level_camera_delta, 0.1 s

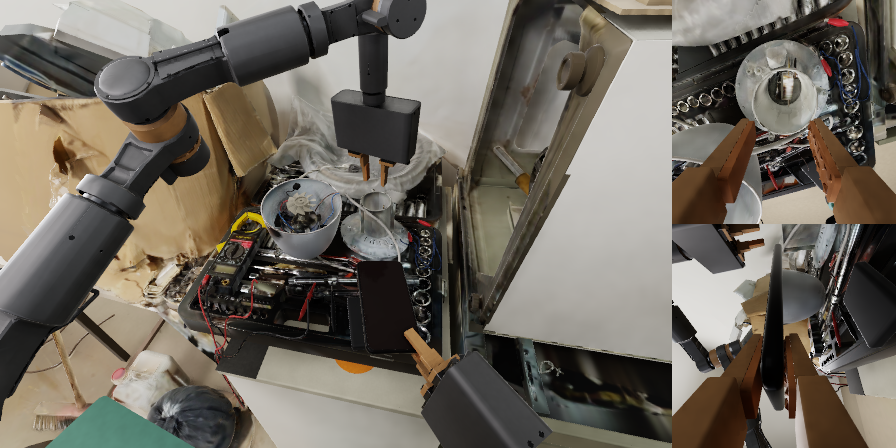R 72 400 206, -49 -6 87, -11 99 1, 8. L 49 345 510, 3 100 4, 83 0 -55, 29. Base. Head 24 44. Camera 506, -5 67 74, 100 7 0

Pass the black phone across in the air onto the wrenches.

R538422502504501514492 L500500500500500500499 B500500500 E500500
